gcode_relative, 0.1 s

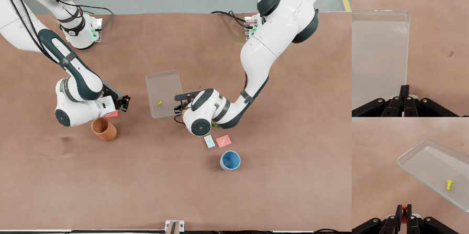R 413 -224 79, -56 44 -70, 61 79 1, 12. L 426 60 30, -60 -13 -79, -21 98 0, 2. Camera 866 32 1037, -35 -2 -94, 0 100 -2

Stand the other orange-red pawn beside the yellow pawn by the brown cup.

T1 G91 G1 X-4.1 Y-19.9 Z-1.3 A4.9 B3.8 C-5.1 S0.2
T2 G91 G1 X0.0 Y0.0 Z0.0 A0.0 B0.0 C0.0 S0.0
